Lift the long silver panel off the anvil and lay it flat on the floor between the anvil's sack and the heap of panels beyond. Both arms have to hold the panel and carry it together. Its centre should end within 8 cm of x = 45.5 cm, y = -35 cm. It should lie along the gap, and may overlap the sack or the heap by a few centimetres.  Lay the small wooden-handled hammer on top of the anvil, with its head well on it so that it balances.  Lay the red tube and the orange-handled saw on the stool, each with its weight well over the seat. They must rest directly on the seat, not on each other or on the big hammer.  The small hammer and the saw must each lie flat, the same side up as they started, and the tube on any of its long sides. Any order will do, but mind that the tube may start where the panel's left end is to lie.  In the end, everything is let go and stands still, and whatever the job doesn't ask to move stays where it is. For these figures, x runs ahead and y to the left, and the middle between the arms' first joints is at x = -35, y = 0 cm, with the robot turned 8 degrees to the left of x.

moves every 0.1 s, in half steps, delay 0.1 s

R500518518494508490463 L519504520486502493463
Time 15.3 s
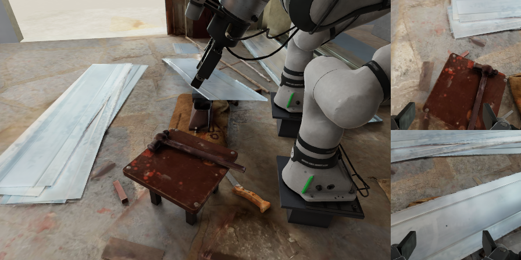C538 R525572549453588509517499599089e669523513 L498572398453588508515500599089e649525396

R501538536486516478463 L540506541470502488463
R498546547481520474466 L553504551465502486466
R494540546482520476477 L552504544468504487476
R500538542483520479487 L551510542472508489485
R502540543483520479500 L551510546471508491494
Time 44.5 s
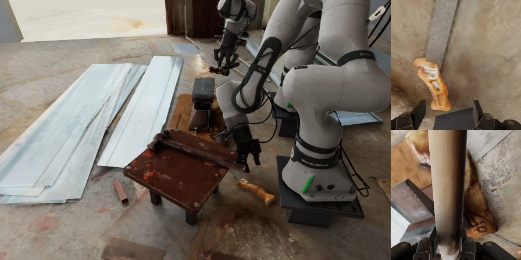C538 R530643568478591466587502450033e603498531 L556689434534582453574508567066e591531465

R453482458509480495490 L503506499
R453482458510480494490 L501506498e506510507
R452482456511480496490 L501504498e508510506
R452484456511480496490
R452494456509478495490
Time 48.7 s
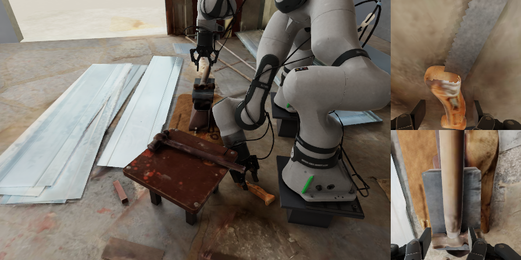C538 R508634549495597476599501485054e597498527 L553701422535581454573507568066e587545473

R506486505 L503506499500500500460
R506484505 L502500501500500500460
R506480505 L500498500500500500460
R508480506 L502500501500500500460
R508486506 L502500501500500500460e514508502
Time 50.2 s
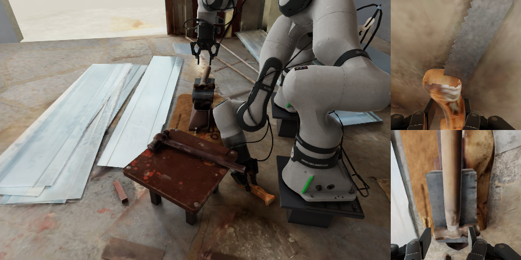C538 R509628551496597476599500485054e602497526 L554702422535581454573507568042e591547474

hold
L505482498
L511464496
L521440497
L526430501
L517456501
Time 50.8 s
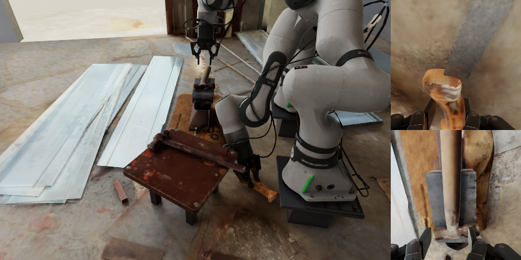C538 R509628551496597476599500485054e602497526 L557693422535582454573507568042e594542471

L505484498e518490491
L498502495e507510503
hold
L502496501
L502496501
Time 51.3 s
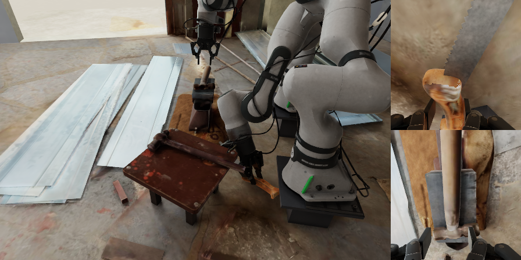C538 R509628551496597476599500485054e602497526 L557692422535582454573507568042e597538469

L503496499
hold
hold
hold
hold
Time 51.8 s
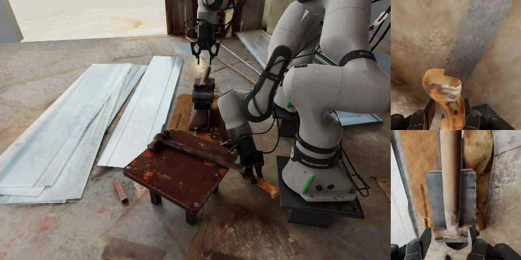C538 R509628551496597476599500485054e602497526 L558691422535582454573507568042e598537468

hold
L497496530501498503490
L496492560500496504490
L499492550
L495482533501492507490
L487470533504486511490
L478460556508480515490
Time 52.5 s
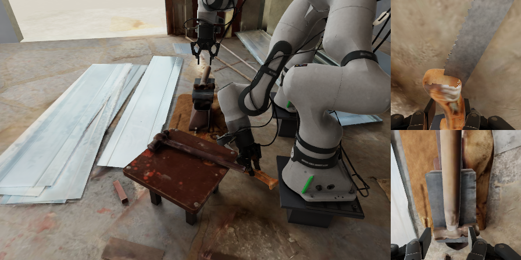C538 R509628551496597476599500485054e602497526 L556688434533585458567510573042e600533465

L478458552507478519490
L471460539508476521490
L470458541509476524490
L459444536509474522490e520456452
L446430530510472520490
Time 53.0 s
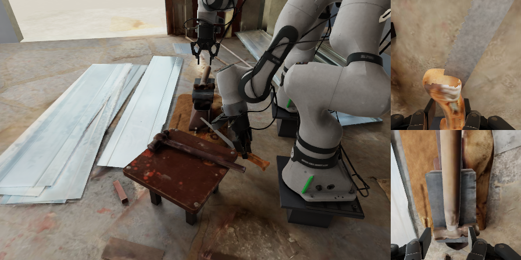C538 R509628551496597476599500485054e602497526 L547676446524593471546515588042e603521454

L438416509507478508490
L437410493504486495490
L434408471498494486490
L434410467494502480490e470492499
L442420459493506477490e458500509
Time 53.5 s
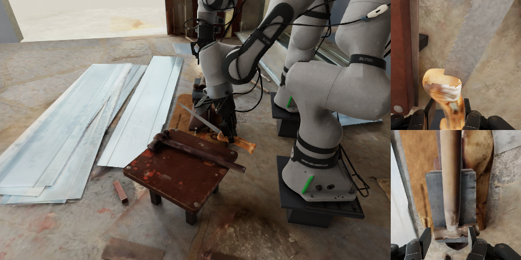C538 R509628551496597476599500485054e602497526 L532654443531592476536512593042e599513445

L441426457493506477490
L452440460496504480490
L458450467496502485490
L460458468499500488490
L459460465499498488490
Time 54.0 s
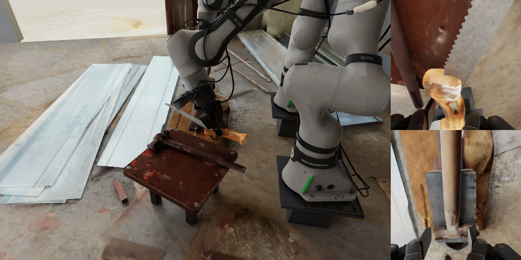C538 R509628551496597476599500485054e602497526 L520638432545585471540510591041e587512446

L456464462502496492490
L454468461503494495490
L455480459504490500490
L454486456505486503490
L454494452505486503490
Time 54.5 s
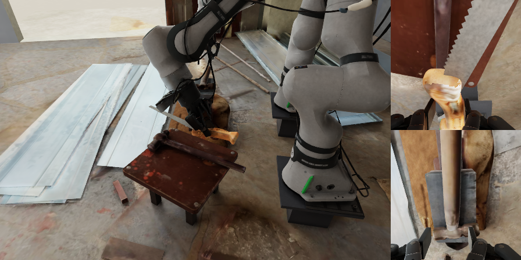C538 R509628551496597476599500485054e602497526 L509631420550584478531506595041e576512445

L453498454505490503490
L453504454502492501490
L454508452502494501490
L453512449500496500490
L453514449
